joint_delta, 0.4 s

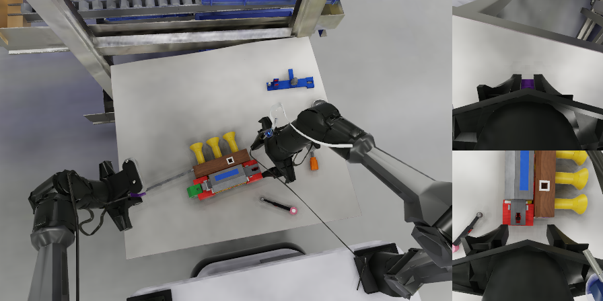R joints 26 109 -81 24 61 97, 315 -41 48, -4 38 -92, 99 17 3, 62. L joints 10 92 -60 -20 65 96, 286 281 45, 4 -31 -95, 98 22 -3, 16. Camera 161 84 750, 27 -6 -96, -19 -98 1

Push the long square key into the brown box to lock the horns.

R501505504508520500499 L507507494533496514484
